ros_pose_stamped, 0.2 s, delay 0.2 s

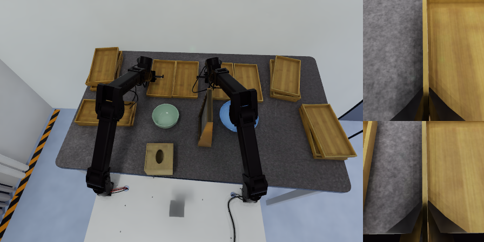R 629 -164 23, 65 0 -76, -2 -100 -1, 5. L 631 189 21, 67 0 -75, -3 -100 -2, 5. Camera -135 -31 834, 50 3 -86, 4 -100 -1
right_pose: {position: {x: 0.6286, y: -0.1640, z: 0.0232}, orientation: {x: -0.937, y: 0.009, z: -0.348, w: 0.001}}
right_gripper: {position: 0.0052}
left_pose: {position: {x: 0.6307, y: 0.1894, z: 0.0206}, orientation: {x: -0.934, y: 0.018, z: -0.356, w: 0.006}}
left_gripper: {position: 0.0054}

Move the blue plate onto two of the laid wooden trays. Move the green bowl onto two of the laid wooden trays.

right_pose: {position: {x: 0.6280, y: -0.1624, z: 0.0237}, orientation: {x: -0.937, y: 0.009, z: -0.350, w: 0.006}}
right_gripper: {position: 0.0260}
left_pose: {position: {x: 0.6321, y: 0.1899, z: 0.0213}, orientation: {x: -0.935, y: 0.010, z: -0.355, w: 0.007}}
left_gripper: {position: 0.0258}
